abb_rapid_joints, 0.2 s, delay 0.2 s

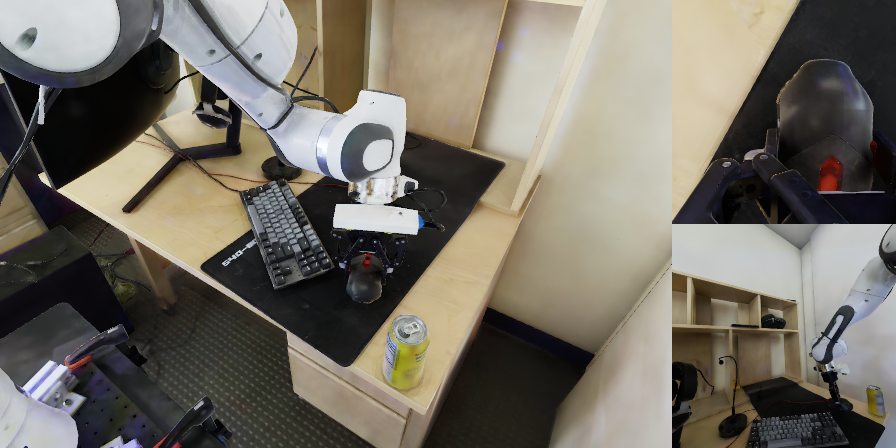R joints -24 35 7 -107 -19 128 -34, 542 -211 52, -25 -12 -96, -47 88 2, 67. Camera 88 -469 629, 62 45 -64, 58 -81 0
MoveAbsJ [-24.4,35.0,7.3,-106.5,-19.0,128.0,-34.0], vmax, fine, tool0;
g_MoveTo 67.4;

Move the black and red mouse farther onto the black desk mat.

MoveAbsJ [-24.1,38.4,6.3,-107.1,-20.1,133.3,-32.7], vmax, fine, tool0;
g_MoveTo 44.5;
